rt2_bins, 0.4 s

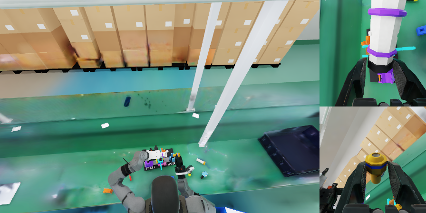R 269 -109 269, 95 5 32, 28 -61 -74, 29. L 300 36 234, 31 -53 -79, -94 -2 -35, 36. Camera -47 25 1129, 66 -4 -75, -7 -100 -1

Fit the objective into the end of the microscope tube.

0 132 143 133 135 106 141 255 128 128 128 128 128 128 255
